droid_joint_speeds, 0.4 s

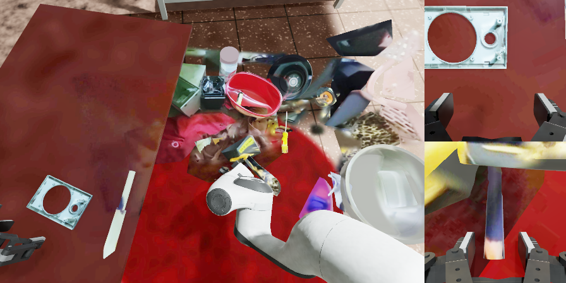R joints 31 33 5 -117 -49 144 84, 507 63 33, 30 -27 -91, -77 -63 -7, 42. L joints 27 -13 12 -115 3 102 20, 377 565 418, -1 0 -100, -46 -89 1, 74. Camera 393 170 873, 32 -3 -95, -8 -100 0

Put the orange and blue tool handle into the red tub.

[-0.01, 0.05, -0.01, 0.03, -0.02, 0.01, 0.01, 0.98, 0.00, 0.00, 0.00, 0.00, 0.00, 0.00, 0.00, 0.13]
